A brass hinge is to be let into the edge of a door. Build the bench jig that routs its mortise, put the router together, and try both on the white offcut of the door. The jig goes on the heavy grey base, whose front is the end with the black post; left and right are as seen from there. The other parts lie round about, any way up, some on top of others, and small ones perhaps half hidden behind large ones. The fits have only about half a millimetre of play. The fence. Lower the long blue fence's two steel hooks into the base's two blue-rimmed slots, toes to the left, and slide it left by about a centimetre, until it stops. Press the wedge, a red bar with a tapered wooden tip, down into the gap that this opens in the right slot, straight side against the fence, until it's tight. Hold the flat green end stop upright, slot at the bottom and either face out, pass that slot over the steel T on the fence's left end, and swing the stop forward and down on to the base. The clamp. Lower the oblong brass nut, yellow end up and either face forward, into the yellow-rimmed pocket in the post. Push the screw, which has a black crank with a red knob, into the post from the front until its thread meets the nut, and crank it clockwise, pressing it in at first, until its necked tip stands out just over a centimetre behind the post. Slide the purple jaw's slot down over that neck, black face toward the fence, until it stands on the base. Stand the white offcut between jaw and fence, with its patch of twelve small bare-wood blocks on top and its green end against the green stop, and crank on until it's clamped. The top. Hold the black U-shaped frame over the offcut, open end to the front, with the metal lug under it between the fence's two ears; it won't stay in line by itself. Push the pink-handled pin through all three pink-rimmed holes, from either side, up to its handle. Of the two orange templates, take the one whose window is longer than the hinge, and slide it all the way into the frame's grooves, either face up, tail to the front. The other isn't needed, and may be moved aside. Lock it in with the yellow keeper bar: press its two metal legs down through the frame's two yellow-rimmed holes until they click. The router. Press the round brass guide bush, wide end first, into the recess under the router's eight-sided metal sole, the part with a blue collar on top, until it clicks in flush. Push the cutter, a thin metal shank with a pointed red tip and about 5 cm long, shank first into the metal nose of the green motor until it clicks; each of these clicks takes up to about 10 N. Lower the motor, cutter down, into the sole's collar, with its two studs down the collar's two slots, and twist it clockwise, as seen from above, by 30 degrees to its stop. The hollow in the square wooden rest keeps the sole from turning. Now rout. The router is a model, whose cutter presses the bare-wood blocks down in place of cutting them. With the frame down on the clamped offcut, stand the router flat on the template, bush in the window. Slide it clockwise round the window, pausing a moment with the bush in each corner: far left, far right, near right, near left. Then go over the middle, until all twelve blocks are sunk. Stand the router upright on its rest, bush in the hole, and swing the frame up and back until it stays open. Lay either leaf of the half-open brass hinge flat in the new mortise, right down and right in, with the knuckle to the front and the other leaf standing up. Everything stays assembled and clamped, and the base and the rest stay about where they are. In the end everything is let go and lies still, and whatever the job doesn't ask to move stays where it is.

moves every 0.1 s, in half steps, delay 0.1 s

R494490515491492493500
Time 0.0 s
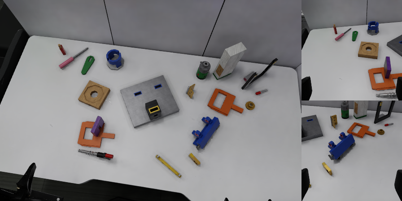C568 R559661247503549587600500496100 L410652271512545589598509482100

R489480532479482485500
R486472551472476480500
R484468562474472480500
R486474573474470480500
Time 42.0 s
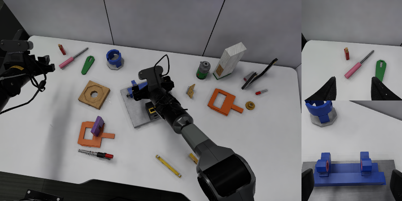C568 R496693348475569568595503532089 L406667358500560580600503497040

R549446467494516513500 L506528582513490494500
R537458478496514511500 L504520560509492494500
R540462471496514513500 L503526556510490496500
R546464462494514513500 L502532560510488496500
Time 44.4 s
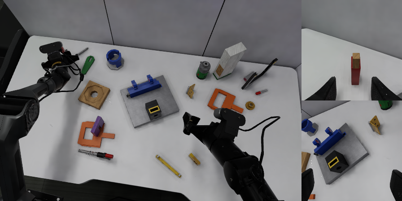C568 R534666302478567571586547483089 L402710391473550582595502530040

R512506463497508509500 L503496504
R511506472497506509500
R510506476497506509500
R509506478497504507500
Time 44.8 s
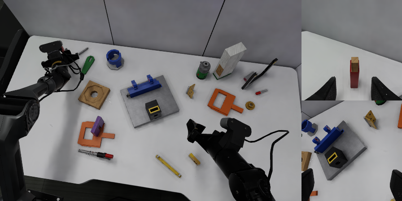C568 R536666296477566572583551479089 L402709392473549583595501530040

R507506479499504504500
R507504481499504504500
R507506481499504504500
R506504487
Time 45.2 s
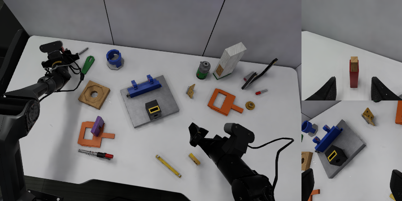C568 R537666293477566572581554477089 L402709392473549583595502530040

R503504491
R501504494
R501504496
R499504496
R499504496
R499504496
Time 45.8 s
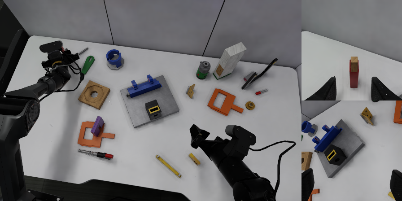C568 R538666292477566572581554476089 L402709392473549583595502530040

R500504498
hold
hold
hold
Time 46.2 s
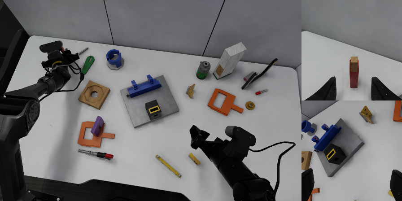C568 R538667292477566572580554476089 L402709392473549583595502530040

hold
L496506511
L491510522
L491512520
L493514517
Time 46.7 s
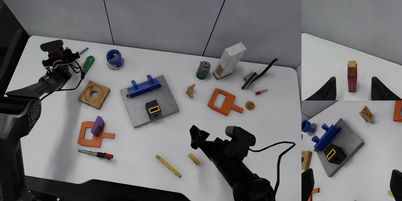C568 R537667292477566572580554476089 L402709394473548583595502530040

L490516516
L490516516
L492516513
L492514512496498499500
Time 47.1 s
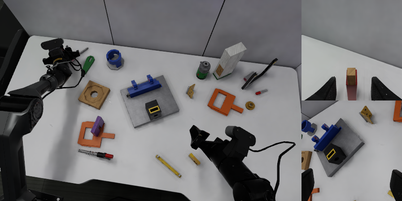C568 R538667292477566572581554476089 L401711397472547584595502530040

L494514511
L495512509
L497510507
L497508505
